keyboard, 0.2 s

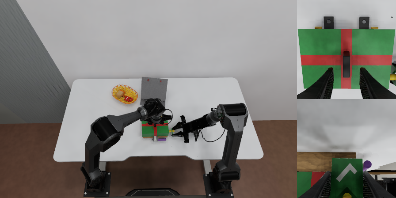R 146 985 406, -80 60 -4, 4 -1 -100, 33. L 37 903 433, -1 98 18, 100 0 4, 32. Camera 1027, 0 84 54, 100 0 0

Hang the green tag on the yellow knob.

R> x12
